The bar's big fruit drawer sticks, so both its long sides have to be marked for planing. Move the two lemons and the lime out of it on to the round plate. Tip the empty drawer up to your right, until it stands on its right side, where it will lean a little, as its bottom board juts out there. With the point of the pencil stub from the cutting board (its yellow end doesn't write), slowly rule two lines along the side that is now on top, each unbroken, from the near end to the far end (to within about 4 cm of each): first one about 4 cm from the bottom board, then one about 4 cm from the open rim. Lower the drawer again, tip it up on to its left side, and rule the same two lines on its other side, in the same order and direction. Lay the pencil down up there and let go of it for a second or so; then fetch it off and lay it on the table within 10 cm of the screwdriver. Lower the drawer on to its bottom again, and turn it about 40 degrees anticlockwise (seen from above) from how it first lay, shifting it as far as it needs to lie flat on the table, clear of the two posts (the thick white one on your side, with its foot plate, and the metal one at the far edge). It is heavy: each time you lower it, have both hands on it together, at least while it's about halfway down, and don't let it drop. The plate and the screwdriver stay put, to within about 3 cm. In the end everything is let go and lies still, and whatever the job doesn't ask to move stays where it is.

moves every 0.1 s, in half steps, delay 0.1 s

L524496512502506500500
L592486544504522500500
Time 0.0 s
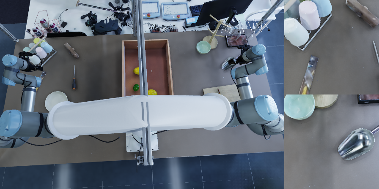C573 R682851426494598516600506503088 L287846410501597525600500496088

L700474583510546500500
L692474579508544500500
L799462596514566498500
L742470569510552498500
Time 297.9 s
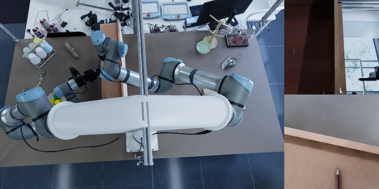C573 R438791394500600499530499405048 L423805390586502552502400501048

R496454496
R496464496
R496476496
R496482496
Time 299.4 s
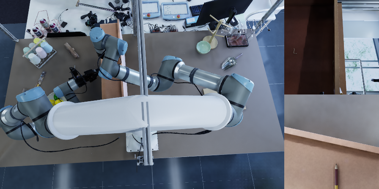C573 R440783394499600500530500405048 L423805390586502552502400501048

R692466525
R736460521
R766458509
R714470503
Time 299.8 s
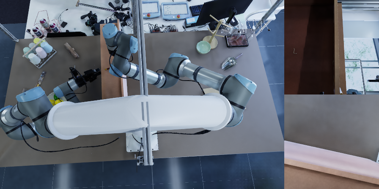C573 R459779396500600500530500405048 L423805390586502552502400501048

R722472491
R720476481
R722478473
R706484469
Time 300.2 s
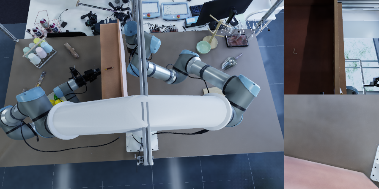C573 R486775396500600500530500405048 L423805390586502552502400501048

R664490471
R612496479
R566500486
R536502494
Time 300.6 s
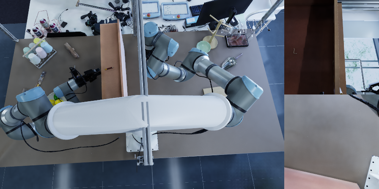C573 R507773392500600500530500405048 L423805390586502552502400501048

R518502498
R510502500
R506502500
R504502500
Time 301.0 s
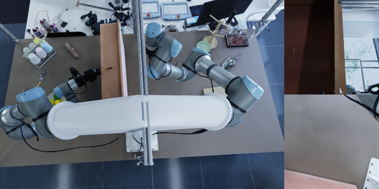C573 R510772392500600500530500405048 L423805390586502552502400501048

hold
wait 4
L478492488496498506500
L430472460480496516500
L386452427466492526500
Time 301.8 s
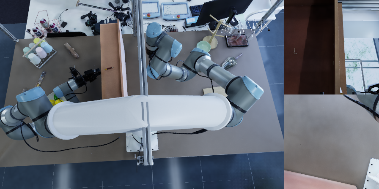C573 R510773392501600500530499405048 L421805389585503552503400502048

L378446415460490528500
L404456429468492522500
L438470450478494514500
L466484472488496508500
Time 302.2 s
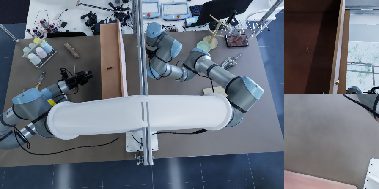C573 R510773392501600500530499405048 L409799381583518553512402515048

L484492486494498504500
L492496494
L496498496
hold
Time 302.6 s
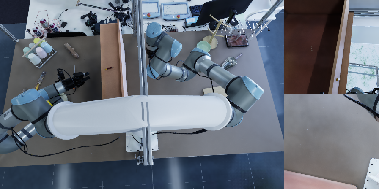C573 R510773392501600500530499405048 L406798379582523553515403519048

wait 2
L504500502
L510498508496500502500
L518496514492498504500
L528492520486496508500
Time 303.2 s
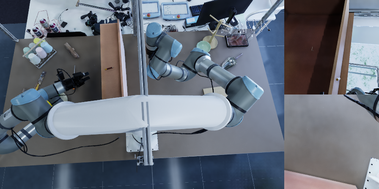C573 R510773392500600500530500405048 L406798379581523553515403520048

L536488526482494512500
L540482530476492514500
L542478530472490516500
L542472530468488518500
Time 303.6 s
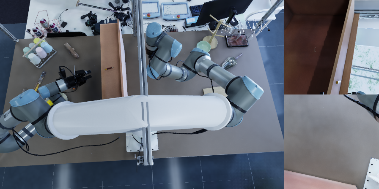C573 R510773392500600500530500405048 L410797381579531553519406527048

L538466524464486518500
L532460518462484518500
L526456510460482516500
L520452502460482516500
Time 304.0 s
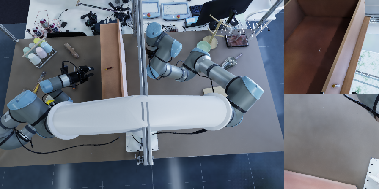C573 R510773392500600500530500405048 L415793385572546552524413544048

L514452492460480514500
L508452486462480512500
L504454480466480508500
L502460478470482506500
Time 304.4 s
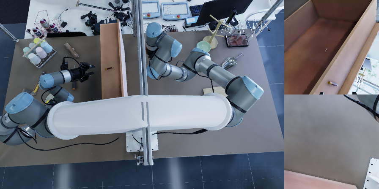C573 R510773392500600500530500405048 L416787384565558549525423559048

L500466478476486504500
L500474484482490502500
L500484488488494502500
L502490494494496502500
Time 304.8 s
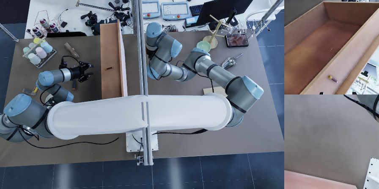C573 R510773392500600500530500405048 L416784382561564547522429567048

L502494498
L502496500
hold
L502500502498500500500
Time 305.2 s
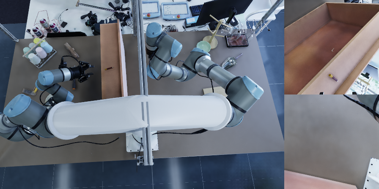C573 R510773392501600500530500405048 L416783381560565546522431569048

L506506508494498500500
L510514516488492500500
L514522528478486502500
L520530538470480502500
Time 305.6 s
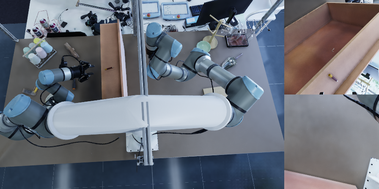C573 R510773392501600500530500405048 L417783382560566545521432571048

L528536544462474504500
L534538550456470504500
L542538550450464506500
L546534548446460506500
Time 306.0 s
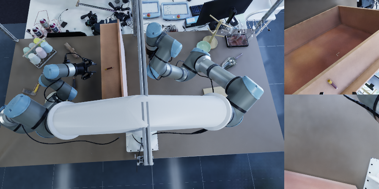C573 R510773392501600500530500405048 L420787387555573541514444581048

L552530542444456506500
L554522534444454506500
L558516526444454506500
L558508516444454506500
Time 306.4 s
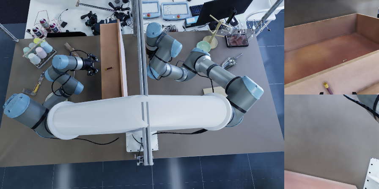C573 R510773392501600500530500405048 L426790393545584531498467594048

L558500508448454508500
L554494500450456508500
L550490494456460508500
L544488490462464506500
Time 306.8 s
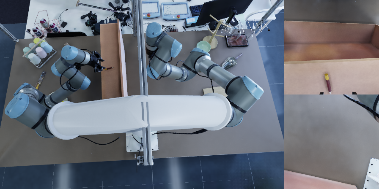C573 R510773392501600500530500405048 L432790394539590521482485597048

L538488490470472504500
L528490490478478504500
L518494494486486502500
L512498496492492502500
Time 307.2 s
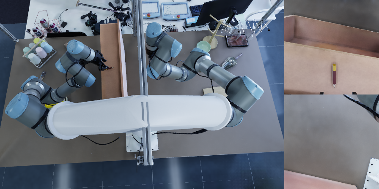C573 R510773392501600500530500405048 L437789393535593513470497595048

L506500498494496500500
L504502500
hold
hold
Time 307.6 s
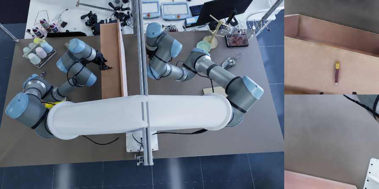C573 R510773392501600500530500405048 L438788392534593511468500595048

hold
hold
hold
hold
hold
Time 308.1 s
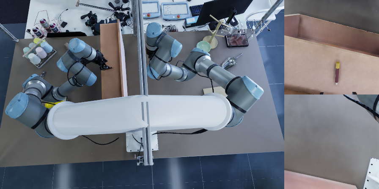C573 R510773392501600500530500405048 L438788393534593511468501595048

L494512498502500500478
L492524498502500500478
L490532498500500500478
L492530496
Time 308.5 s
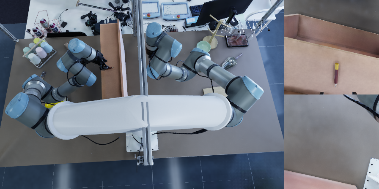C573 R510773392501600500530500405048 L437790393534593512468500595035

L492530496500500500491
L492530496
L492530496
L494530496
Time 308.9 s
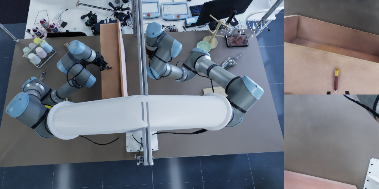C573 R510773392501600500530500405048 L436793393534593512468500595026

L494528496
L494526496
L496524496
L496522496
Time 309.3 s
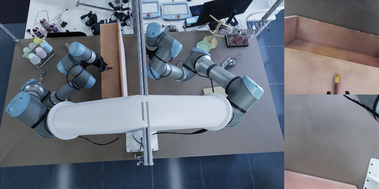C573 R510773392501600500530500405048 L435796392534593512468500595026

L496520496
L498516496
L498514496
L500512496
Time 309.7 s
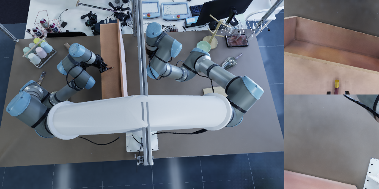C573 R510773392501600500530500405048 L435799392534593512468500595026

L500512498
L500512498
L500512498
L500512498
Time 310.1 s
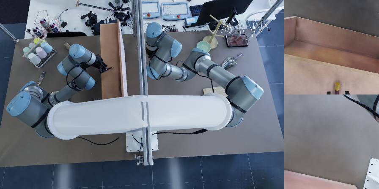C573 R510773392501600500530500405048 L435800392534593512468500595026

L500512498
L500512498
L500510498
L500510498
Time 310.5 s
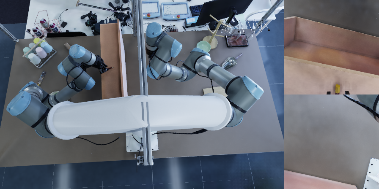C573 R510773392500600500530500405048 L434801392534593512468500595026

L500510498
L502508498
L502508498
L502508500
